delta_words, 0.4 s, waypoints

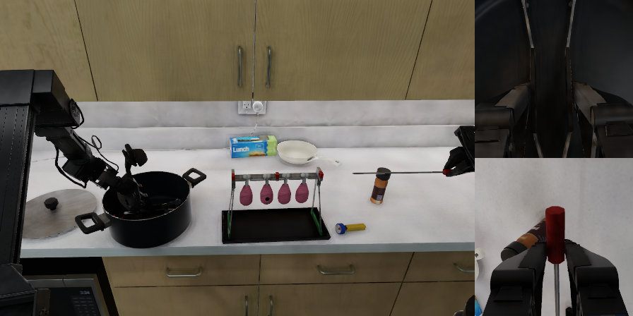R 570 406 688, -6 87 49, 3 49 -87, 14. L -256 551 708, 51 80 31, 52 0 -85, 32. Camera 591, 0 47 88, 100 0 0

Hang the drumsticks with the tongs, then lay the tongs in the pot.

R right 0 tipaway 0 close 14 L right 1 down 2 near 4 tipnear 1 close 4
